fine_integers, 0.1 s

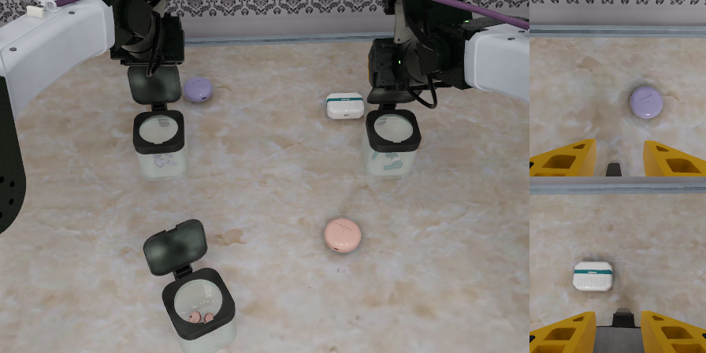R 504 -207 151, 70 4 -71, 3 -100 -3, 29. L 563 133 152, 66 -3 -75, -3 -100 1, 29. Camera -120 5 703, 62 -3 -78, -5 -100 0
50377,-20673,15088,-28699,-287,-11835,2905,56252,13274,15230,29209,-398,11044,2943

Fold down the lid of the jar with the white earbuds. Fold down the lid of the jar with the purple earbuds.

45981,-20833,13184,-28745,292,-12400,2817,54253,14132,16393,28637,838,12665,2834
